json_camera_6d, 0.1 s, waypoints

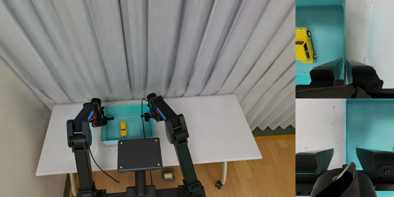R 35 154 1171, -10 59 80, -99 1 -13, 51. L -292 182 1164, 10 55 83, -99 13 3, 3. Camera 1134, 0 -56 -83
{"right": {"position": [0.035, 0.154, 1.171], "rotation": [0.082, 0.811, -0.580, -0.992, 0.007, -0.130], "gripper": 0.051}, "left": {"position": [-0.292, 0.182, 1.164], "rotation": [0.087, 0.823, -0.562, -0.991, 0.127, 0.032], "gripper": 0.003}}

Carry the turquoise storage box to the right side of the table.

{"right": {"position": [0.034, 0.161, 1.183], "rotation": [0.082, 0.817, -0.571, -0.991, 0.007, -0.133], "gripper": 0.051}, "left": {"position": [-0.290, 0.186, 1.165], "rotation": [0.084, 0.812, -0.577, -0.991, 0.129, 0.037], "gripper": 0.000}}
